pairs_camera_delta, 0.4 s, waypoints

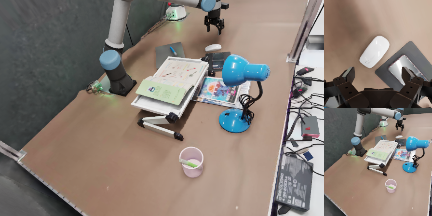R 345 -504 1188, 19 66 72, 59 51 -63, 85. Camera 729, -20 -66 -72

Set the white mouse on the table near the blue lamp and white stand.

position x=+7 y=+20 z=+41 rotation rx=+6.9 ry=+23.2 rz=+25.4 grip=+1
